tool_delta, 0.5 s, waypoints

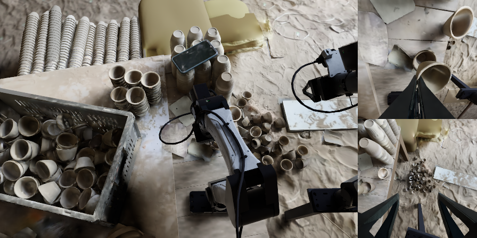R 417 674 445, -16 87 47, 95 -1 32, 77. L 97 815 339, 15 98 10, 96 -17 21, 5. Camera 914, -2 89 45, 100 2 0

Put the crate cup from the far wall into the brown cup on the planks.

R500500500500500500501 L505498536496499502495
